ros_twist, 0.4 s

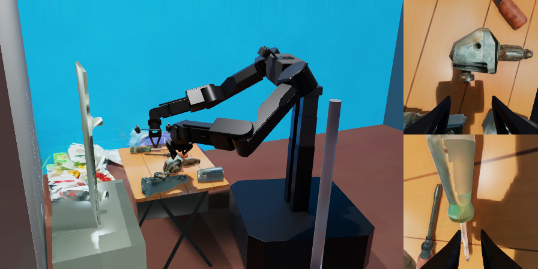R 596 -221 28, 0 28 -96, 0 -96 -28, 25. L 496 103 107, 8 -43 -90, -88 -45 13, 52. Camera 591 1778 817, -11 -93 -34, -99 12 0

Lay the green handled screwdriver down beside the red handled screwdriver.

right_twist: {linear: {x: 0.000, y: 0.005, z: -0.018}, angular: {x: 0.00, y: 0.00, z: 0.00}}
right_gripper: {position: 0.025}
left_twist: {linear: {x: 0.000, y: 0.000, z: 0.000}, angular: {x: 0.00, y: 0.00, z: 0.00}}
left_gripper: {position: 0.053}
